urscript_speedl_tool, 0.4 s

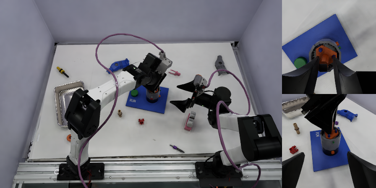R 168 811 464, -91 1 42, 42 0 91, 85. L 69 837 525, 43 78 46, 74 -2 -67, 28. Camera 969, 0 87 50, 100 -1 0

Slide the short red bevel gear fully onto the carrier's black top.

speedl(in_tool([0.000, 0.000, 0.000, 0.00, 0.00, 0.00]), a=5) # right
rq_move(0) # right
speedl(in_tool([0.048, -0.004, -0.054, 0.00, 0.00, 0.00]), a=5) # left
rq_move(172) # left
